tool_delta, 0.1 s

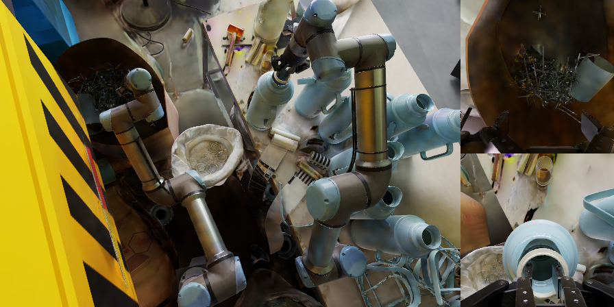R 268 814 522, -2 100 7, 100 2 -6, 27. L -374 1089 608, -41 82 40, -70 0 -72, 87. Camera 1782, 8 96 25, 100 -9 0

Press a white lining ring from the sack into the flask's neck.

R500500501500500500516 L500500500
